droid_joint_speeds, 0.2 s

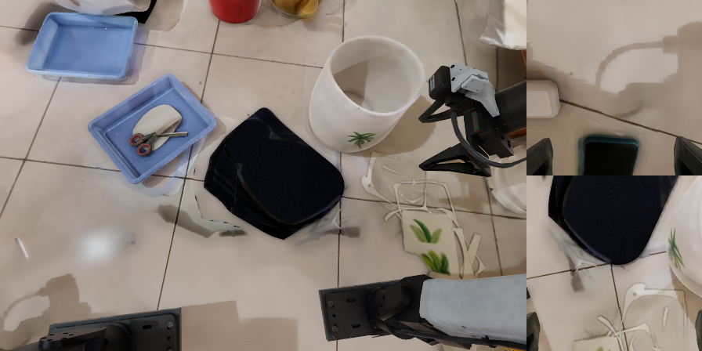R joints -33 101 82 -85 -25 -101, 263 -312 265, 4 46 -89, 91 -38 -15, 98. L joints 83 103 54 -42 0 73, 36 509 119, 0 -1 -100, 18 -98 1, 76. Camera 115 -1 621, 30 -9 -95, -11 -99 6

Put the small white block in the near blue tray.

[0.00, 0.00, 0.00, 0.00, 0.00, 0.00, 0.00, 0.16, 0.12, 0.14, -0.05, 0.00, 0.07, 0.22]
